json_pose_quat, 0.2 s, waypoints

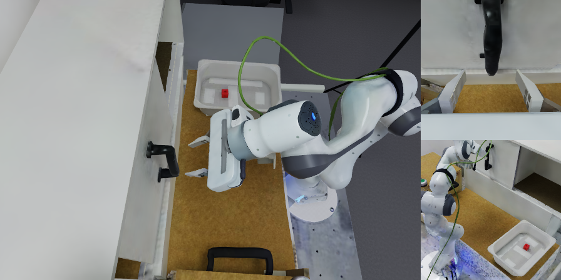R 496 142 472, 72 -2 -70, -2 -100 1, 79. Camera 452 422 1139, 0 -45 -89, -100 -3 2
{"arm": {"position": [0.496, 0.142, 0.472], "rotation": [0.009, 0.921, -0.009, 0.389], "gripper": 0.079}}

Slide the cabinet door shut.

{"arm": {"position": [0.494, 0.144, 0.468], "rotation": [0.004, 0.925, -0.006, 0.381], "gripper": 0.080}}
